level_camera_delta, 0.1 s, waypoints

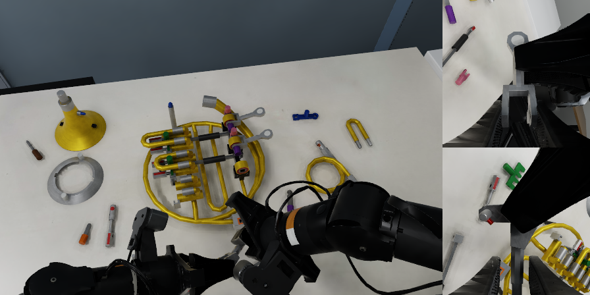R 38 543 183, -47 86 18, -70 -50 51, 23. L 0 548 149, 90 36 23, 42 -87 -27, 26. Camera 736, 0 83 55, 100 0 0

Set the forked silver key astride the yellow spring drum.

R502497500500500500501 L500498498500501498474
